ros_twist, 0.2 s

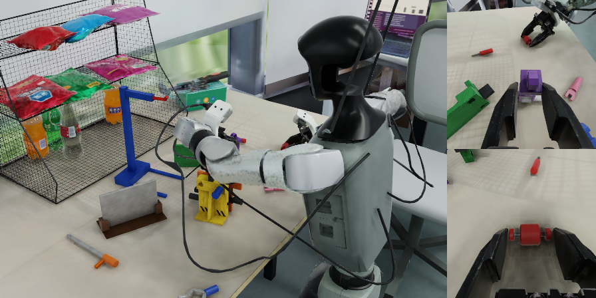R 270 -332 11, 81 27 -53, 30 -95 -2, 54. L 323 -113 119, -16 -84 -51, -98 19 0, 24. Camera -261 819 710, 48 -73 -49, -84 -55 0

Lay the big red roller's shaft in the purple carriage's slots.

right_twist: {linear: {x: 0.000, y: -0.002, z: -0.002}, angular: {x: -0.01, y: 0.00, z: -0.02}}
right_gripper: {position: 0.012}
left_twist: {linear: {x: 0.000, y: 0.000, z: 0.000}, angular: {x: 0.00, y: 0.00, z: 0.00}}
left_gripper: {position: 0.000}
